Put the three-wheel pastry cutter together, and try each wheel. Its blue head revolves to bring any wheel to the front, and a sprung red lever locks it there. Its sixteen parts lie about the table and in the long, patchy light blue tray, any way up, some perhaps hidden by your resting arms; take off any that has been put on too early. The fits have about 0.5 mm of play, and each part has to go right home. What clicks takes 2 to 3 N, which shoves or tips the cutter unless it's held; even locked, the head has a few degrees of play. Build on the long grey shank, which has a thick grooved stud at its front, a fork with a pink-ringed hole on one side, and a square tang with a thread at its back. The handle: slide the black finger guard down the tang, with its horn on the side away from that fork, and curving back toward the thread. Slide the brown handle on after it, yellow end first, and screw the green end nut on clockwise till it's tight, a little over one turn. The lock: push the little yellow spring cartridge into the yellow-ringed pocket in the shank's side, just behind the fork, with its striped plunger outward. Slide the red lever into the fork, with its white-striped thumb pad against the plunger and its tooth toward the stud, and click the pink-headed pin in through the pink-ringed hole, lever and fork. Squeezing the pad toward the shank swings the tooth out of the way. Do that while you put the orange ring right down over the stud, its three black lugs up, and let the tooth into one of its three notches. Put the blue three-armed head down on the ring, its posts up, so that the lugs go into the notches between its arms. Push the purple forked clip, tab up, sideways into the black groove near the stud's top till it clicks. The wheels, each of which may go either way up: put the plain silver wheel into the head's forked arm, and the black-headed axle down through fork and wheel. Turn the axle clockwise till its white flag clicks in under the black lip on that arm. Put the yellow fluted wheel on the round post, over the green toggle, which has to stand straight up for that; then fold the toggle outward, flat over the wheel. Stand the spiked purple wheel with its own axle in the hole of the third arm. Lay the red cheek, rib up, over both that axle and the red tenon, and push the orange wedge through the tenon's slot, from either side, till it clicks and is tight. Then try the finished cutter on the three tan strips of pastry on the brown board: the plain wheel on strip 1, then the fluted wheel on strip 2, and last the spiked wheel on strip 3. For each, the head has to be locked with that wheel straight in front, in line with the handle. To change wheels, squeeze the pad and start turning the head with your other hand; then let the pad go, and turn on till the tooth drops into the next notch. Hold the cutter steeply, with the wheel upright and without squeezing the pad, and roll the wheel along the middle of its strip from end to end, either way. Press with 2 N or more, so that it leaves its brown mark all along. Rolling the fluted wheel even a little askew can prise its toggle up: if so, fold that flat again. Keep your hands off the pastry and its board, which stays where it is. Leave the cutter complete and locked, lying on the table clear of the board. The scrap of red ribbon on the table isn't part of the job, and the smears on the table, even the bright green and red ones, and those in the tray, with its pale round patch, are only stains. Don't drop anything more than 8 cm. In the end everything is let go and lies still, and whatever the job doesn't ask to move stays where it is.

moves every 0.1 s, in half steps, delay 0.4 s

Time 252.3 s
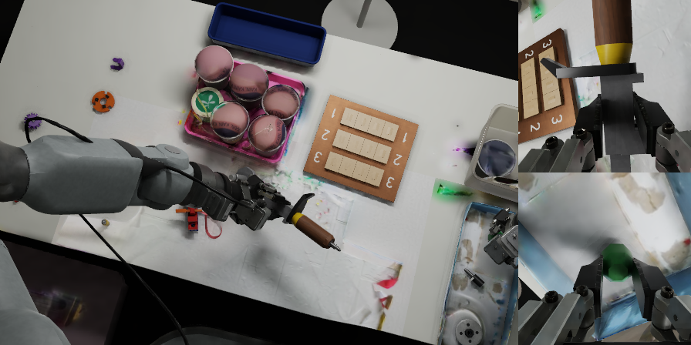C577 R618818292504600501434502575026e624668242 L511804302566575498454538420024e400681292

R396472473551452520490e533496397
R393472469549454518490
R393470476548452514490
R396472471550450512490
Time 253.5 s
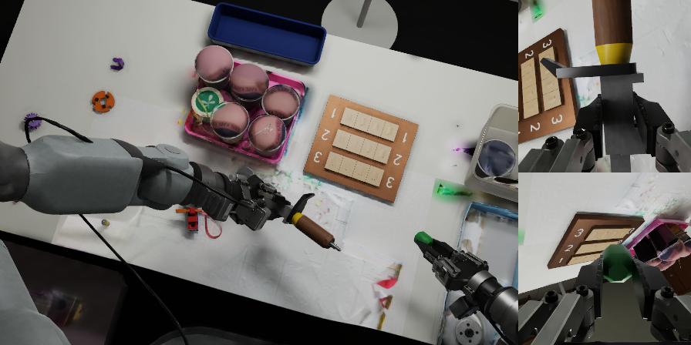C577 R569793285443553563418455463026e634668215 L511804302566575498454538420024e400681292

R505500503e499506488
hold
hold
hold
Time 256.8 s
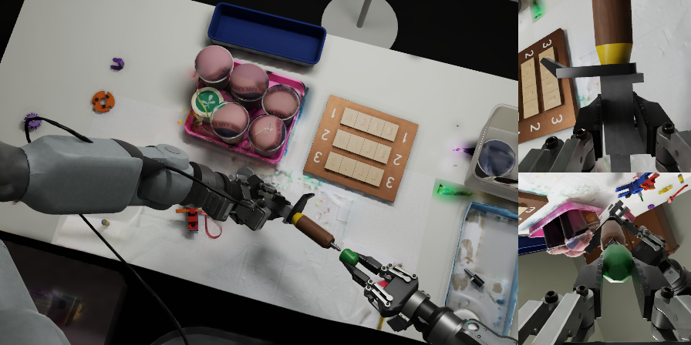C577 R537786278429534561430463439026e630683203 L510804302566575498454538420024e400681292

R491506508
R493506508
R493504508e493514485
R493504508e492514481
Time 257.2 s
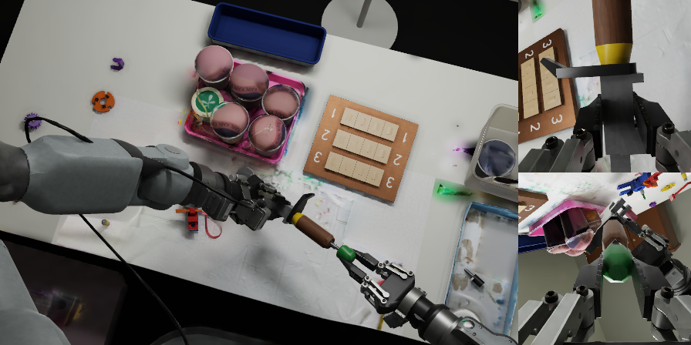C577 R536787279429533562430463439026e629686202 L510804302566575498454538420024e400681292

R493504508
R495502505
R498502502
hold
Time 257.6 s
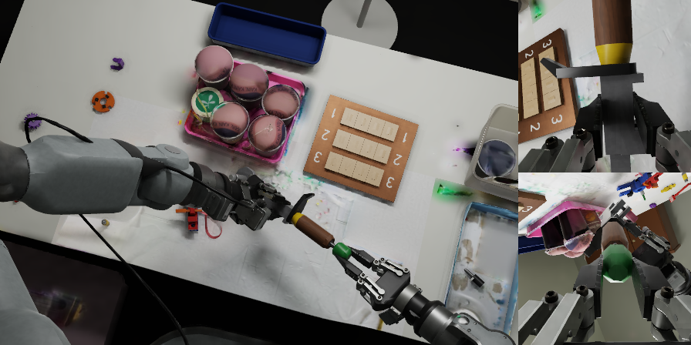C577 R534788280429533562430463439026e628688201 L510804302566575498454538420024e400681292

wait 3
R500500502470514525490
R500500502441528549490
R500500500431530560490e496508480
R500500500431530560490e493510477
R502500502431532560490
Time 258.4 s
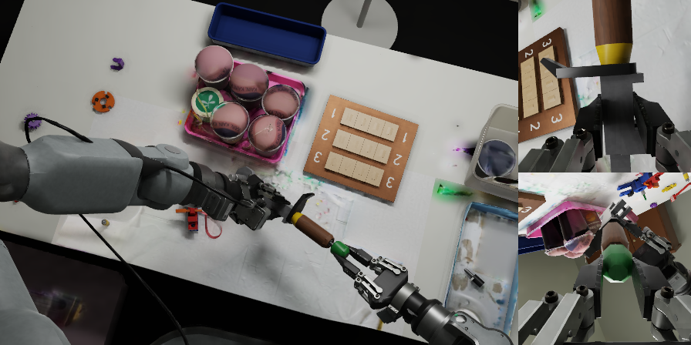C577 R534788281429533562431453446026e628689200 L510804302565576498454538420024e400681292

R500500502431532560490
R500500502431532560490
R500500502432532557490
R500500502432532557490
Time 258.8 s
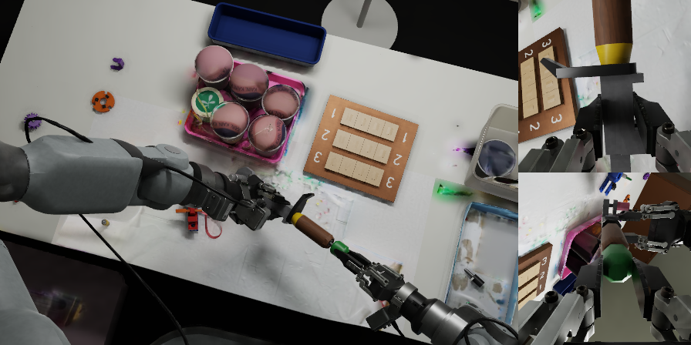C577 R534788281428534561455411496026e627690197 L510804302565576498453538420024e400681292

R498502502431532560490
R498502502431532560490e491514488
R498502502432530557490e491512488
R500500500431530560490
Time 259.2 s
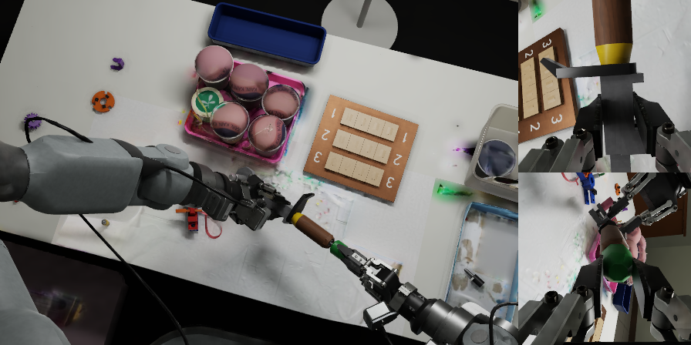C577 R533788281428534561501413549026e626692196 L510804302566576498454538420024e400681292

R500500500431532560490
R500502500432532557490
R497502503432530557490
R497502503431530560490e490512484
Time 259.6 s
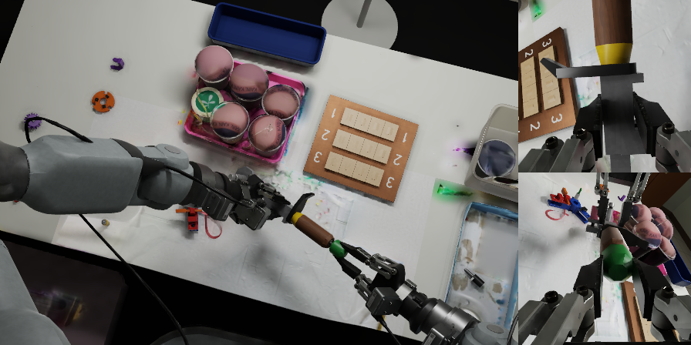C577 R533788282427533560551467579026e625694195 L510804302565576498454538420024e400681292

R500500500500500500490
R500500500500500500490
R500498502488504511490
R498500500493502506490
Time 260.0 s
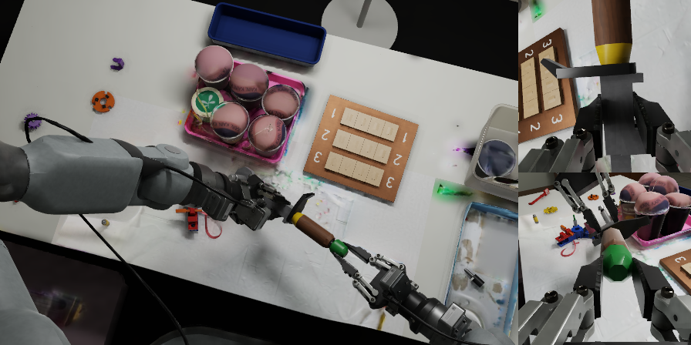C577 R533789282427533560568525569026e624694195 L510804302565576498454538420024e400681292

R498500500500500500516
R498500500500500500516
R498500500500500500513
L495504505
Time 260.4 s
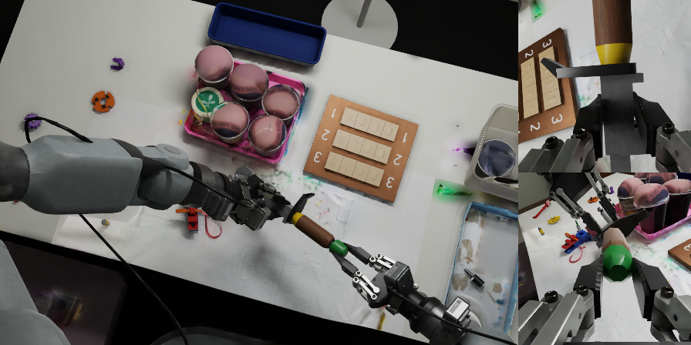C577 R533789282427533560568525569026e624695193 L510804302566576498453538420024e400681292

L495504505
L495504505
L495504505
L495504505
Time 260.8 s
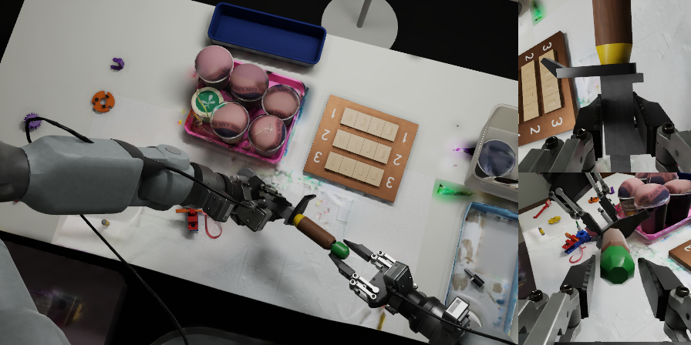C577 R533789282427532560568524569039e624695194 L511803302566575497453538420024e400681292

L497502503
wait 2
R500500502497500497500
R500502502494498493500
R500498502528482469500
R500498502564468446500
R500496502575462439500
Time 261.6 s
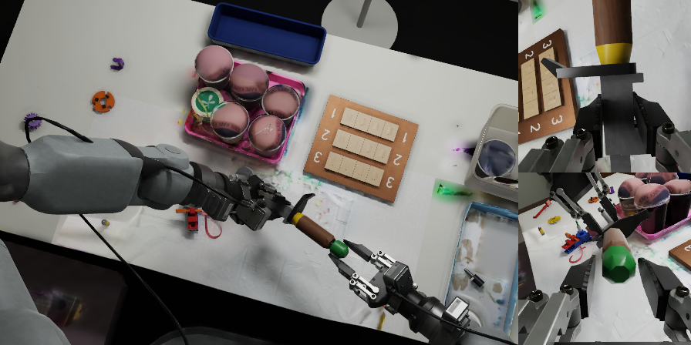C577 R533789282428534560568524569039e624695194 L511804302566575498453538420024e400681292

R500496502575462439500e496504482
R503494505577462439500e495506478
R503498505577464439500
R500496502577462437500
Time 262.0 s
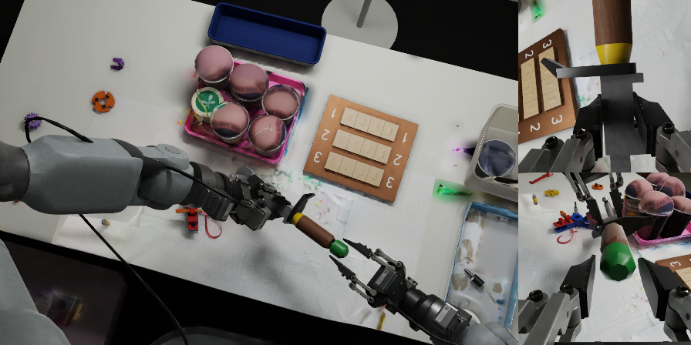C577 R533790281428537558553476581039e624694194 L511804302566575498454538420024e400681292

R500496502575462439500
R500496502575462439500
R500498502575462439500
R500496500575462439500e500498492
